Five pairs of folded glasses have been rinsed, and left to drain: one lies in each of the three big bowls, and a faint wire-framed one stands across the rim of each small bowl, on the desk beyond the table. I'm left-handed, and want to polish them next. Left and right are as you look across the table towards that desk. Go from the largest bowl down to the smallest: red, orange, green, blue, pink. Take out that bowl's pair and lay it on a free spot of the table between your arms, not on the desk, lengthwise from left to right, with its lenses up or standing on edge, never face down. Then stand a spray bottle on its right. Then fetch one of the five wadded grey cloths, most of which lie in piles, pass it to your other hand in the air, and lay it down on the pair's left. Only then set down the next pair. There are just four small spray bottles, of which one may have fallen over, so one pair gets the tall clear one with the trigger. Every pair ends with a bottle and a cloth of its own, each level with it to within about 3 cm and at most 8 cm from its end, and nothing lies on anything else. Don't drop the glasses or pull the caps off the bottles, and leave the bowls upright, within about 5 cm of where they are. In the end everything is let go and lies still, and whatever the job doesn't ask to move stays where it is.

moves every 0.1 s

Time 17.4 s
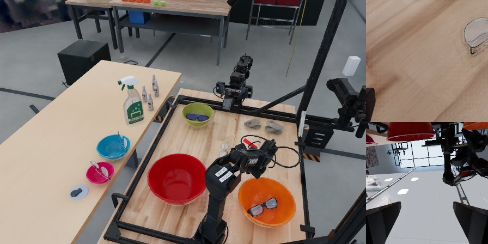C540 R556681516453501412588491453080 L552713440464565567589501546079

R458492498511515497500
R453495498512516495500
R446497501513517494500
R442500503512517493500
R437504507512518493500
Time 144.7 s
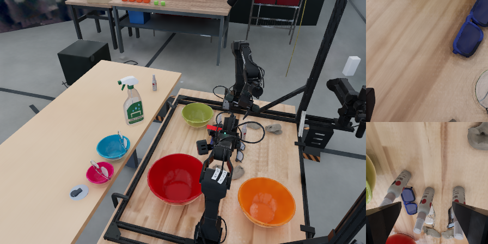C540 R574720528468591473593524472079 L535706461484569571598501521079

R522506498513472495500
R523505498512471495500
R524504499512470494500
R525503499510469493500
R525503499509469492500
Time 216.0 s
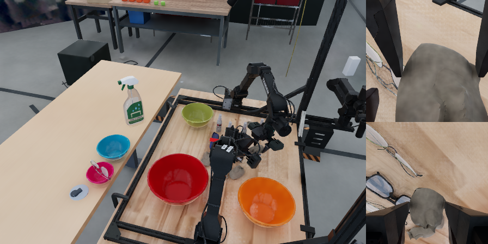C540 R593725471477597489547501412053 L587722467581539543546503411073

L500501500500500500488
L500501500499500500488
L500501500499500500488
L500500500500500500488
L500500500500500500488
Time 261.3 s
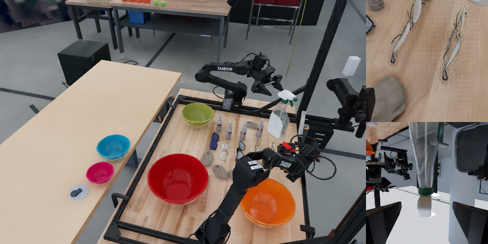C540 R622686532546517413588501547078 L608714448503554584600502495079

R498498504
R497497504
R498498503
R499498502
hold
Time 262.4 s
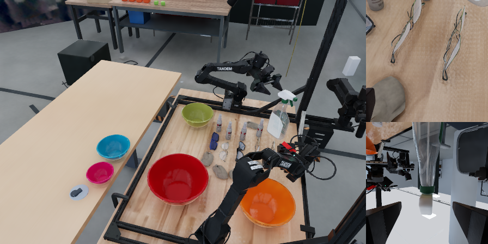C540 R621686533544519412589505546078 L608714448503554584600502495079

R494512492502500516500
R492516491503499520500
R489520491505499523500
R486524491508499525500
R482526493511498525500
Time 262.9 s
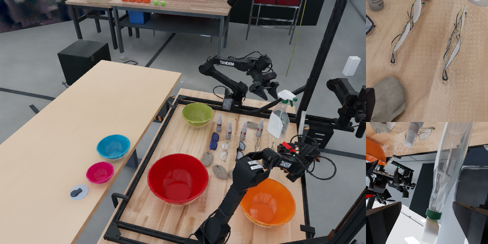C540 R615695529534542416581532549078 L608714448503554584600502495079

R479527496514497524500
R477528499517497522500
R476527504520497518500
R477524508522496514500
R479521511522496510500
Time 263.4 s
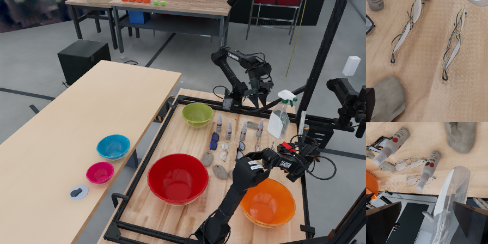C540 R603707531520575437567536565078 L608714448503554584600502495079

R483517514522497504500
R486512515520498500500
R489507515518498497500
R494504513515498495500
R496501511512499493500
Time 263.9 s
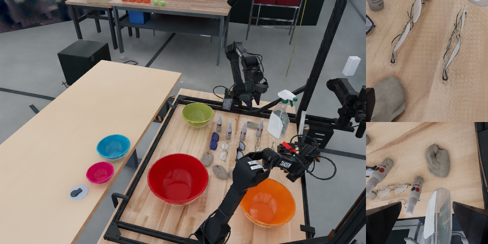C540 R597711538524590464565513575078 L608714448503554584600502495079

R498499508510500493500
R499498506507501494500
R500498503504500497500
hold
hold
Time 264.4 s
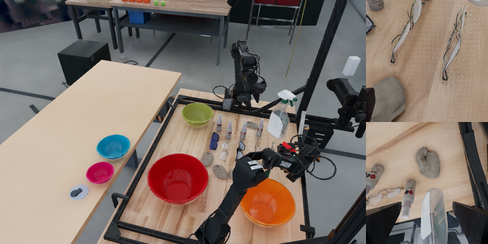C540 R597711541530591471566502575078 L608714448503554584600502495079

hold
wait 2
R500507500
R500513500
R500516500
R500515500
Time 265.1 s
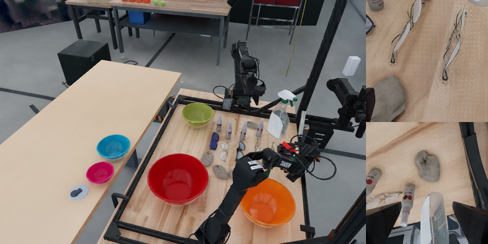C540 R597715541530591473565501576078 L608714448503554584600502495079

R500515500
R500515501
R500515500
R500515500
R500515500
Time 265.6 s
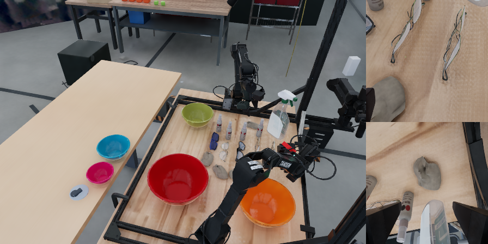C540 R597723541530591473565501576078 L608714448503554584600502495079

R500515500
R500515500
R500515501
R500515500
R500515500
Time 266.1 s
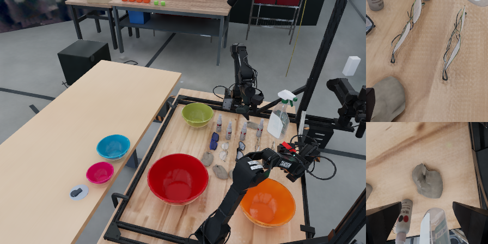C540 R597730540531591472565502576078 L608714448503554584600502495079

R500515500
R500515500
R500515500
R500516500
R500516501
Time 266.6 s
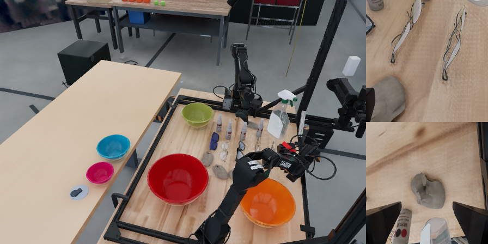C540 R597737540531591472565502576078 L608714448503554584600502495079

R500515500
R500513500
R500511500
R500508501
R500506501
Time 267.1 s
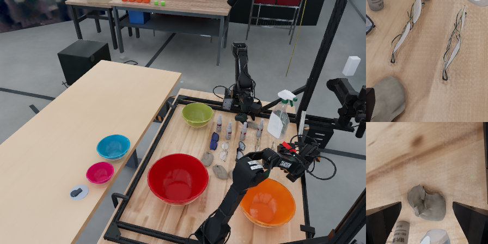C540 R597743541530591473565500576078 L608714448503554584600502495079

R500503500500500500494
R500502500500500500494
R500501500500500500488
R500501501500500500488
R500500501500500500488
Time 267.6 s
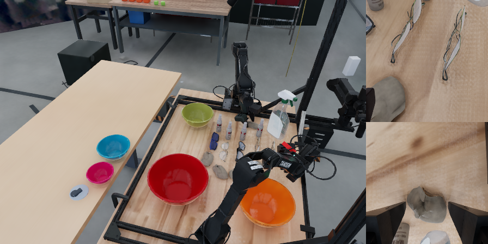C540 R597744541530591473565500576063 L608714448503554584600502495079

R500500501500500500488
R500500500500500500488
R500500499500500500488
R500500500500500500488
R500500500500500500494
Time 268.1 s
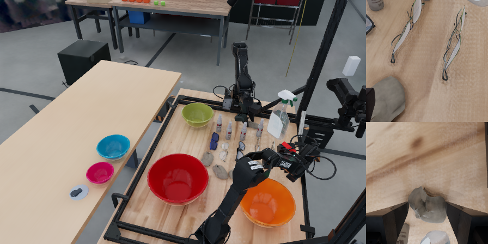C540 R597744541530591473565500576055 L608714448503554584600502495079

R500500500500500500494
R500497500500500500494
R500494500500500500504
R500489500
R500486500
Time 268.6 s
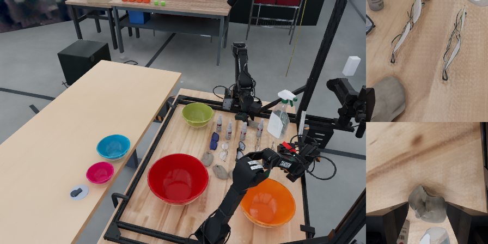C540 R597741541530591473565500576055 L608714448503554584600502495079

R500484500
R500484500
R500485500
R500490499
R500489499
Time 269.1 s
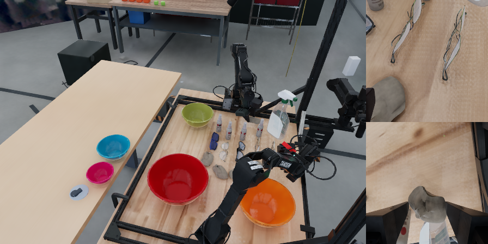C540 R597734541530592474565500576055 L608714448503554584600502495079

R500487500
R500485500
R500485500
R500484500
R500489500
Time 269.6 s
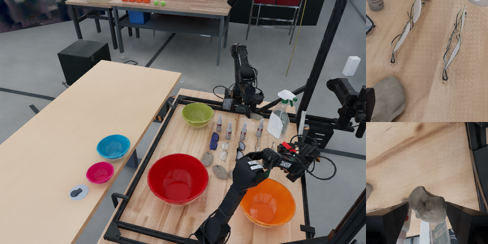C540 R597727541530592473565500576056 L608714448503554584600502495079

R500489499
R500488500
R500485500
R500485500
R500484500
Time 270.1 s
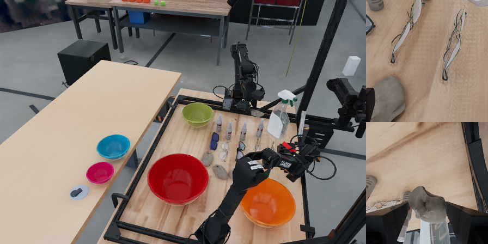C540 R597721541530591473565500576056 L608714448503554584600502495079

R500489500
R500490500
R500488500
R500485499
R500484500
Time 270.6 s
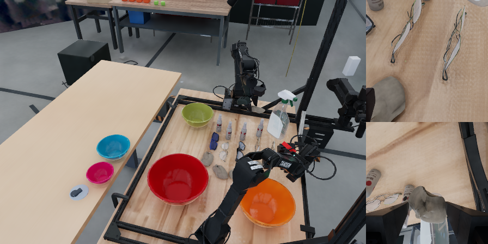C540 R597714541530591473566501576056 L608714448503554584600502495079

R501484500
R500490500
R500496500
hold
hold
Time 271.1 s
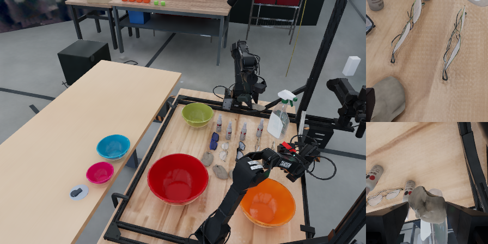C540 R597711541530591472566501576056 L608714448503554584600502495079

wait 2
R500499497500501500500
R499497491500504500500
R498494481501507501500
R498492471502510501500
R498492462502513502500
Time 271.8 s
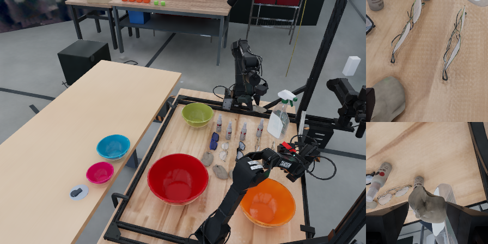C540 R597709532526592472573500568056 L608714448503554584600502495079

R499493455502516502500
R500495447502519501500
R502499441501520501500
R505503437500521501500
R508508436499521500500
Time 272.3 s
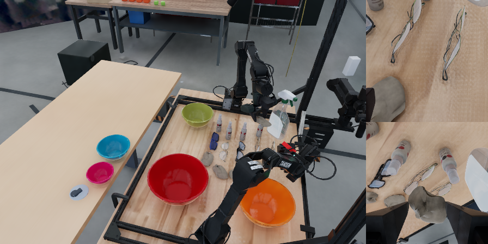C540 R598709505513594468591501541056 L608714448503554584600502495079

R510513436498521500500
R512518439498521500500
R513521443498520499500
R513522449497518499500
R512522457497515499500
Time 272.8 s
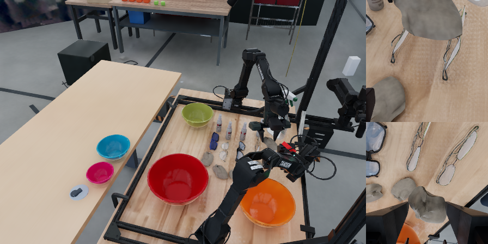C540 R604719476502592462600502508056 L608714448503554584600502495079

R511520465497513499500
R508516474498510499500
R505509485498505499500
R502503494
hold
